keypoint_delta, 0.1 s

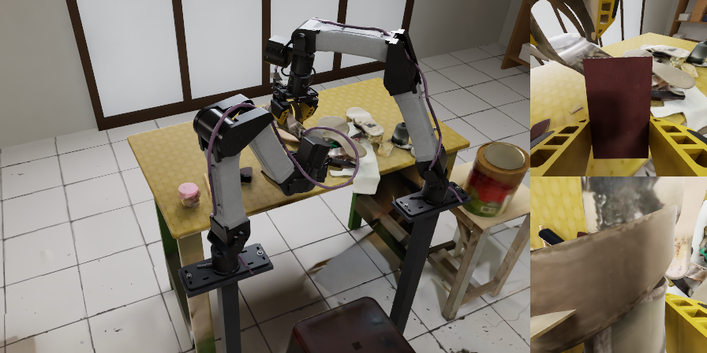R 75 712 1156, -14 99 -9, 87 17 47, 63. L 118 779 1059, 13 34 93, 99 5 -16, 54. Camera 874, 0 62 78, 100 0 0

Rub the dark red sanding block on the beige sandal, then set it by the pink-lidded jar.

R499500497537507515467493477 L503488508456481512537488497
